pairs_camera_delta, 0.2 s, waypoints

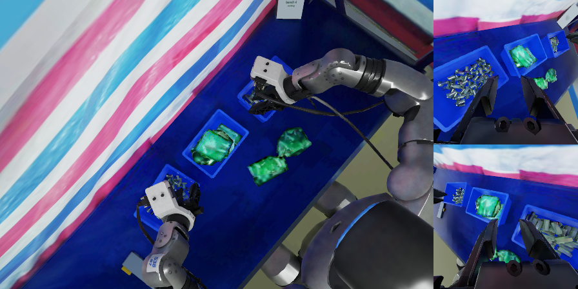R 86 -93 799, -66 24 72, 28 -80 53, 35. L -65 99 778, 12 -54 83, 84 -39 -37, 37. Camera 890, 0 -14 -99

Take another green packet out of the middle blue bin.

R: position x=+1 y=+7 z=+6 rotation rx=-2.1 ry=+0.5 rz=-0.1 grip=+1 | L: position x=+0 y=+0 z=+0 rotation rx=+0.0 ry=-0.1 rz=+0.0 grip=-1
